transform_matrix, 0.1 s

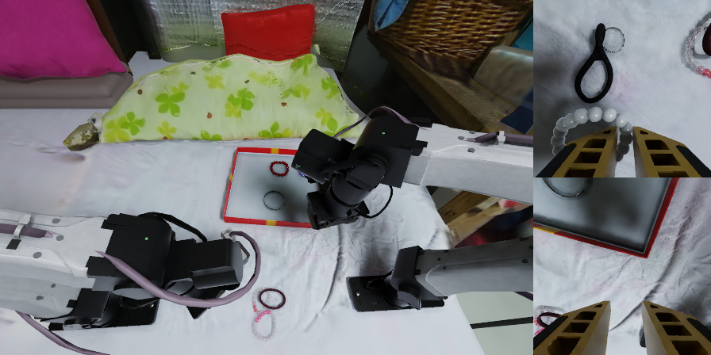R 131 -152 113, 12 1 -99, 18 -98 1, 25. L 24 94 45, 9 -18 -98, -79 -61 4, 11. Camera -86 4 542, 62 -6 -78, -6 -100 4
right matrix: 0.976 0.183 0.121 0.131 0.183 -0.983 0.009 -0.152 0.121 0.013 -0.993 0.113; gripper: 0.025
left matrix: 0.607 -0.789 0.093 0.024 -0.769 -0.613 -0.180 0.094 0.199 0.038 -0.979 0.045; gripper: 0.011

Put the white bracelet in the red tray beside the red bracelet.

right gripper: 0.026
left matrix: 0.597 -0.798 0.081 0.024 -0.767 -0.597 -0.235 0.086 0.237 0.078 -0.968 0.077; gripper: 0.005
